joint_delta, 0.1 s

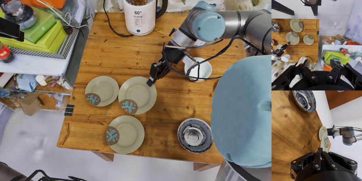R joints 94 -64 96 -85 -55 -53, 446 15 115, -53 53 -66, -47 46 75, 4. L joints 72 -126 111 -102 -82 -17, 370 363 428, 47 -1 -88, -1 100 -1, 87. Camera 83 -6 758, 45 10 -89, 11 -99 -6

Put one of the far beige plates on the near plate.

R529432640456541505496
